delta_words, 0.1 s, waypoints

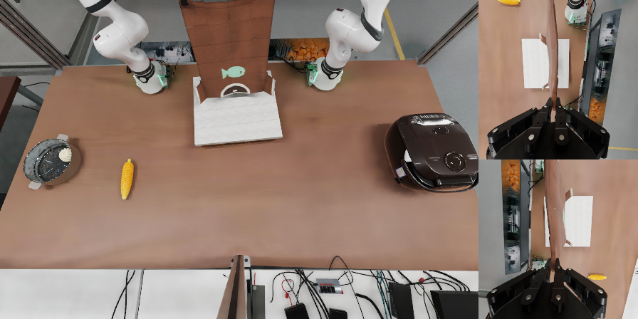R -192 469 735, 1 100 0, 11 0 -99, 12. L 96 464 772, -5 100 1, -9 -1 100, 12. Camera 1052, -1 94 33, 100 1 0

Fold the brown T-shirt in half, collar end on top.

R right 9 up 1 near 14 cw 1 tipleft 1 close 12 L left 1 down 2 near 24 tipright 2 close 12
